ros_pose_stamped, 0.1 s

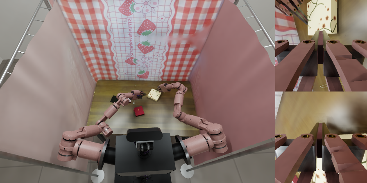R 635 -195 31, 42 37 -83, -61 -56 -56, 0. L 547 -58 95, 40 -65 -65, -57 37 -73, 0. Camera -191 27 1330, 53 -1 -85, -5 -100 -1
right_pose: {position: {x: 0.6351, y: -0.1946, z: 0.0312}, orientation: {x: -0.875, y: 0.385, z: -0.122, w: 0.267}}
right_gripper: {position: 0.0000}
left_pose: {position: {x: 0.5472, y: -0.0578, z: 0.0952}, orientation: {x: -0.374, y: 0.827, z: -0.417, w: 0.055}}
left_gripper: {position: 0.0000}

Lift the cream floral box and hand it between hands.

right_pose: {position: {x: 0.6134, y: -0.1779, z: 0.0304}, orientation: {x: -0.876, y: 0.384, z: -0.119, w: 0.267}}
left_pose: {position: {x: 0.5454, y: -0.0599, z: 0.0960}, orientation: {x: -0.378, y: 0.825, z: -0.416, w: 0.056}}
left_gripper: {position: 0.0005}
